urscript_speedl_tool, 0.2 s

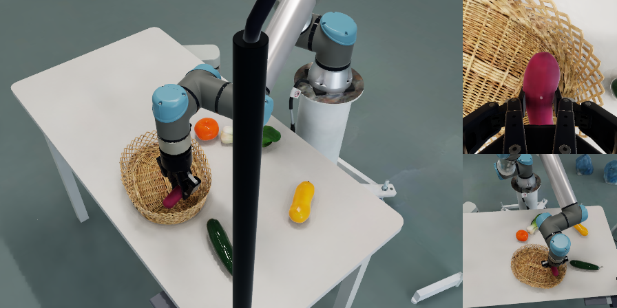R -132 958 770, 0 100 0, 73 0 -69, 36. Camera 1012, 0 73 69, 100 0 0

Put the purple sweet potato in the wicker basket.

speedl(in_tool([-0.002, 0.000, 0.021, 0.00, 0.00, 0.00]), a=5)
rq_move(255)
